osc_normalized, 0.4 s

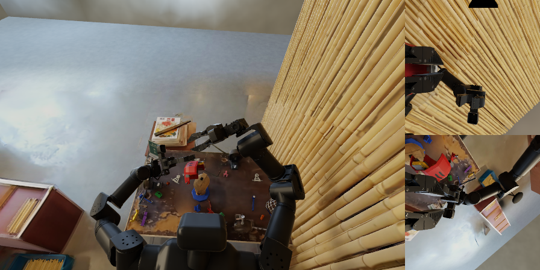R 465 57 542, 4 75 -66, 72 44 54, 30. L 477 61 417, -1 -90 45, -64 35 69, 17. Camera -99 -3 1261, 66 1 -75, 5 -100 2

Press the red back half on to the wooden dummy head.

[-0.192, 0.136, 0.063, -0.098, -0.352, 0.275, 0.45, -0.254, -0.046, 0.024, 0.083, -0.451, -0.034, 1.00]
